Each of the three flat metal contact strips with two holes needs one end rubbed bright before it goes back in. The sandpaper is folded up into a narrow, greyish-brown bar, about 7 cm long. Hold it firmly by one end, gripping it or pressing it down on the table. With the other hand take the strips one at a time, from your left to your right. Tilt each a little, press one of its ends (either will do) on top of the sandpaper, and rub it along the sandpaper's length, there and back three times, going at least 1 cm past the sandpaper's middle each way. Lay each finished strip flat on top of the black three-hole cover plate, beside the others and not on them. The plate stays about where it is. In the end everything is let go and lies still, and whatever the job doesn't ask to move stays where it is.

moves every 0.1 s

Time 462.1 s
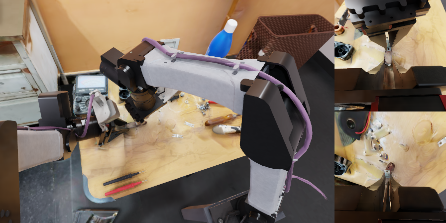C560 R499633315518597514562500422009 L492634310588526540541500409019

R479498492497501503491 L501503500
R478498491497501503491 L501503500
R478498491497501503491 L501503500
R492497501500501501491 L501503500
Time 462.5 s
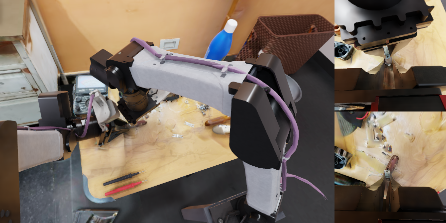C560 R495633314517597514562500422009 L492634310588526540541500409019

R507495511503501498491 L501503500
R514494514503501498491 L501503500
R518494515503500498491 L501503500
R521494515503500498491 L501503500
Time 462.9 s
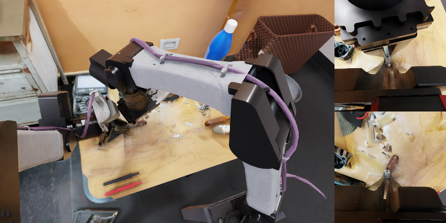C560 R495633314518597514562500422009 L492634310588526540541500409019

R524494515503500497491 L501503500
R523495514503500498491 L501503500
R522495513502500498491 L501503500
R523495512 L501503500
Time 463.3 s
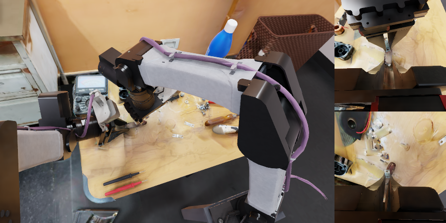C560 R500633316518597514561500421009 L492634310588526540541500409019

R523495512 L501503500
R522495512 L501503500
R522495512502499498491 L501503500
R508496503500498501491 L501503500
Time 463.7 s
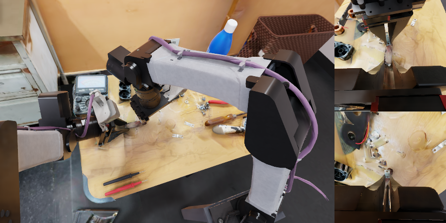C560 R503633317519597514561500421009 L492634310588526540541500409019

R494497494497498503491 L501503500
R487497490497498504491 L501503500
R482498490497499504491 L501503500
R478498488496499504491 L501503500
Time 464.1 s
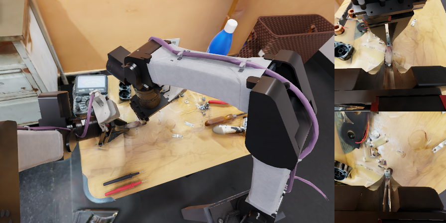C560 R502633316518597514562500421009 L492634310588526540541500409019

R475498488497499504491 L501503500
R477498491497500503491 L501503500
R479498492497501503491 L501503500
R479498492497501503491 L501503500
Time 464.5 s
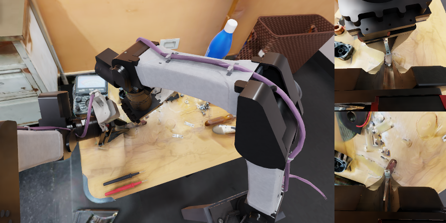C560 R497633314517598514562500422009 L492634310588526540541500409019

R479498492498501503491 L501503500
R493496501500501500491 L501503500
R507495510502501498491 L501503500
R514494514503501498491 L501503500
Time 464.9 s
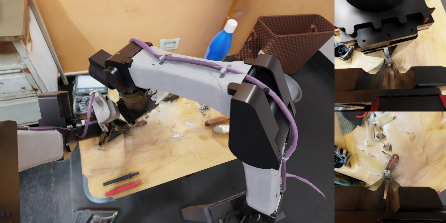C560 R495633313517597514562500422009 L492634310588526540541500409019

R517494514503500498491 L501503500
R521494515503501498491 L501503500
R524494515503500498491 L501503500
R523495514503500498491 L501503500
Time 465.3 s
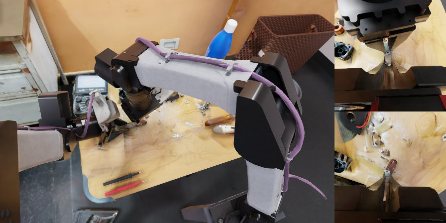C560 R498633315518597514561500421009 L492634310588526540541500409019

R522495513502499498491 L501503500
R522494513502499498491 L501503500
R522494513 L501503500
R522494512 L501503500
